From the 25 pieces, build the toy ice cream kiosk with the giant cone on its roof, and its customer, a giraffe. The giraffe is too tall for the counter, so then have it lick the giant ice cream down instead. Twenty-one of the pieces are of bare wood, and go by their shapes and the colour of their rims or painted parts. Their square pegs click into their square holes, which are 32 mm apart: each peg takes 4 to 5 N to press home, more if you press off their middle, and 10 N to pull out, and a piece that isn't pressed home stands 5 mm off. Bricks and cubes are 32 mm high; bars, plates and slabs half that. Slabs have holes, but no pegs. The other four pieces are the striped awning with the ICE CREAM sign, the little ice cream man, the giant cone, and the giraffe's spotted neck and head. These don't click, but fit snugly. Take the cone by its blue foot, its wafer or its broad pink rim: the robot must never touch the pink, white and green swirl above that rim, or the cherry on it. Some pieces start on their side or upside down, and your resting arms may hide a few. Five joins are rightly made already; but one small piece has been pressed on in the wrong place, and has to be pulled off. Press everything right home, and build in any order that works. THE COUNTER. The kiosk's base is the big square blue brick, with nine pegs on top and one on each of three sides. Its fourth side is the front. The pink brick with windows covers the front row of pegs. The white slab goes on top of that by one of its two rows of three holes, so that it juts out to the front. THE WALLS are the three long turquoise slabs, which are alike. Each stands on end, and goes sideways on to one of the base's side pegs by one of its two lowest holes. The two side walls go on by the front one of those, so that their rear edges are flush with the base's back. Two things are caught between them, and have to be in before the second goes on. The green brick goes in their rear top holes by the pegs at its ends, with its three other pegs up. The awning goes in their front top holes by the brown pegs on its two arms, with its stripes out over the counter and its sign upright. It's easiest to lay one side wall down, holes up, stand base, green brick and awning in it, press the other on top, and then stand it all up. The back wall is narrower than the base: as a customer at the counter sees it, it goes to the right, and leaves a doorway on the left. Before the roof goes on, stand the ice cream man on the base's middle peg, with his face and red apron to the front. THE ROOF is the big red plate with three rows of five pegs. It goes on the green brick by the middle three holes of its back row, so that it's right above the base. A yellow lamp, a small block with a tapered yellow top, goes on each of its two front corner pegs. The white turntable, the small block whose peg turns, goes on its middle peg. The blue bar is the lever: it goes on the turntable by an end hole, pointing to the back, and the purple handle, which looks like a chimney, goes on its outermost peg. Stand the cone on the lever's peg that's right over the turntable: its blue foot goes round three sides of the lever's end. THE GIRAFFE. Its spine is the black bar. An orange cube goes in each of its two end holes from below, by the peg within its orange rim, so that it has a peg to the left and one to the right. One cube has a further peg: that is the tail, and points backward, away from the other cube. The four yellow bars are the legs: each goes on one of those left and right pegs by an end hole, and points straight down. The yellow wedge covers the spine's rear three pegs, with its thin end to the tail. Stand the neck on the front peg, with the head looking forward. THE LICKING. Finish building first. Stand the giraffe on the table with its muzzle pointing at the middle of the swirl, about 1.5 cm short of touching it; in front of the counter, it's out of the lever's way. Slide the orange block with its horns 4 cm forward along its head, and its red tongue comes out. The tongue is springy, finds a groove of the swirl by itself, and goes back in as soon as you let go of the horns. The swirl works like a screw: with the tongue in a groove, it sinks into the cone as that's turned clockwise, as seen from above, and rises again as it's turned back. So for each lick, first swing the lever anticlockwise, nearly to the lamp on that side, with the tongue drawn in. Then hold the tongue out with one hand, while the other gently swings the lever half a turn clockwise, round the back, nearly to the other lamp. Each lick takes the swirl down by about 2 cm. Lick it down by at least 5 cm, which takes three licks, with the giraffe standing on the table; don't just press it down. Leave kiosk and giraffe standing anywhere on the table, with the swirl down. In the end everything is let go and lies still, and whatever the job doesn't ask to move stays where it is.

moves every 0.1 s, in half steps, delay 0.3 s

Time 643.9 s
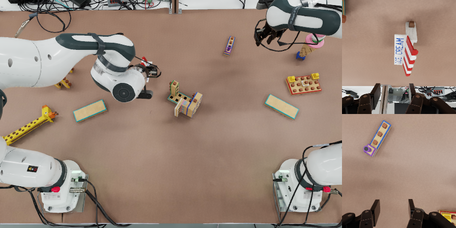C570 R599715418499600500597501523050e627602310 L461721391507569572400501509051e385600296

L492538484496506500500
L492538484496508500500
L490538486496506500500
L488538486
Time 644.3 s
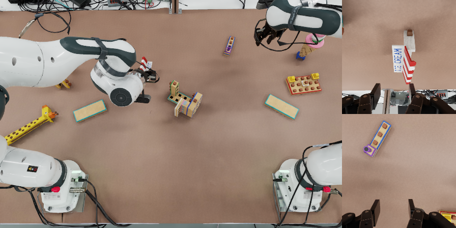C570 R599715418499600500597501523050e627602310 L460726389509569572401500512051e385601298

L488534486
L490530488
L490526492
L492518496
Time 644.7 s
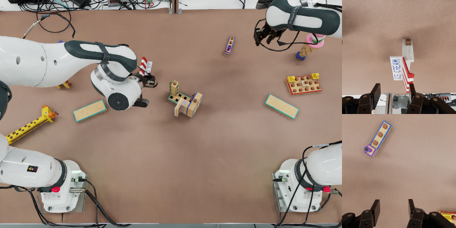C570 R599715418499600500597501523050e627602310 L459732386511570571401500515051e385601300

L492516498
L492516498
L492518498
L490518498
